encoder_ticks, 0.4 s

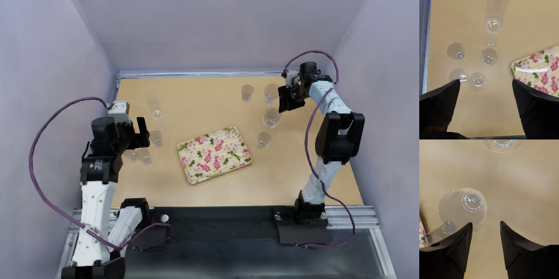R joints -4 112 94 -47 -16 -17, 444 -295 121, 41 25 -88, 31 -94 -12, 42. L joints 1 42 55 -43 3 -1, 246 301 263, 85 -4 -52, -1 -100 5, 82. Camera -160 35 948, 48 1 -88, -1 -100 -1
2005,3324,3122,1512,1869,1854,42,2057,2525,2671,1558,2083,2037,82

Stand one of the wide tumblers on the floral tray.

2024,3356,3043,1617,1883,1871,42,2063,2540,2691,1583,2073,2069,82
